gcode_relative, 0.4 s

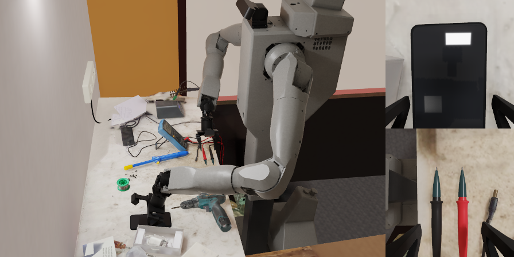R 270 -76 51, 1 46 -89, 100 0 1, 65. L 566 334 21, 34 0 -94, -2 -100 -1, 89. Camera 525 1582 1316, -9 -82 -56, -99 11 0

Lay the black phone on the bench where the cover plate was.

T1 G91 G1 X0.0 Y0.0 Z0.0 A0.0 B0.0 C0.0 S66.0
T2 G91 G1 X-0.3 Y0.3 Z-6.5 A0.0 B0.0 C0.0 S88.0
